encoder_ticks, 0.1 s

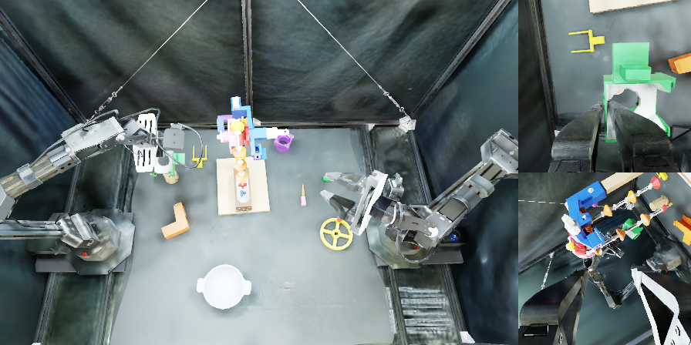R joints 37 -38 38 -74 78 -158, 32 -177 371, 61 75 -26, -48 9 -87, 42. L joints 38 -23 27 5 67 39, 204 248 223, 26 -22 -94, -96 0 -26, 3. Camera -251 -6 1043, 43 -2 -90, -2 -100 2
2471,1610,2475,1200,2932,249,42,2484,1785,2351,2100,2812,2488,3

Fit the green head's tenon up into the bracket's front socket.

2471,1610,2475,1200,2932,249,43,2311,1711,2353,2193,2872,2367,0
